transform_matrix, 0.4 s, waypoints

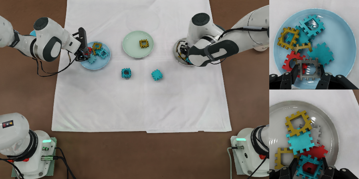R 472 -288 26, 6 -16 -99, -41 -91 12, 56. L 502 322 28, 12 -28 -95, -99 -14 -8, 50. Camera -86 26 1031, 34 1 -94, -1 -100 -2
right matrix: 0.911 -0.408 0.061 0.472 -0.395 -0.906 -0.156 -0.288 0.119 0.118 -0.986 0.026; gripper: 0.056
left matrix: 0.115 -0.986 0.117 0.502 -0.949 -0.144 -0.280 0.322 0.293 -0.079 -0.953 0.028; gripper: 0.050

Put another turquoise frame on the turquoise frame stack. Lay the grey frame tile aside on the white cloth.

right matrix: 0.932 -0.359 0.047 0.462 -0.349 -0.925 -0.147 -0.266 0.096 0.121 -0.988 0.067; gripper: 0.030
left matrix: 0.118 -0.989 0.086 0.498 -0.969 -0.134 -0.209 0.346 0.218 -0.058 -0.974 0.065; gripper: 0.030
